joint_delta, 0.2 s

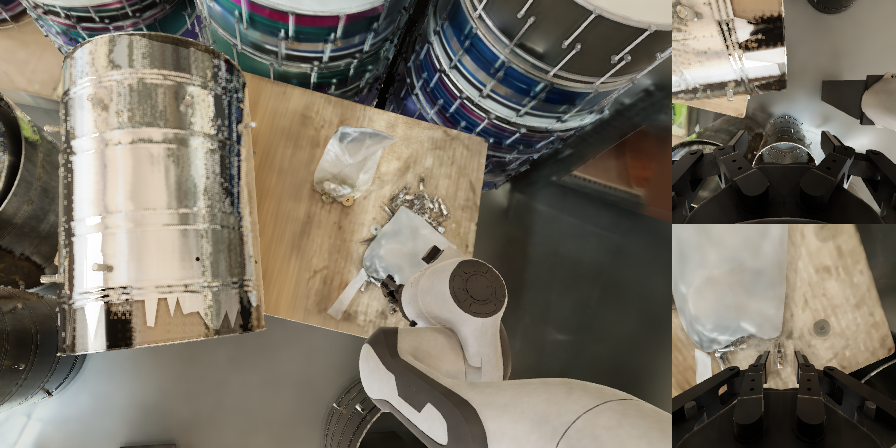R joints 13 10 -7 -157 5 166 -3, 391 -275 32, 0 0 -100, -66 -75 0, 28. L joints -1 -42 0 -154 0 113 44, 329 302 308, 1 0 -100, -100 0 -1, 85. Camera 341 -47 834, 25 -13 -96, -3 -99 12

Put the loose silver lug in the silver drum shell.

R505517505502512516515499
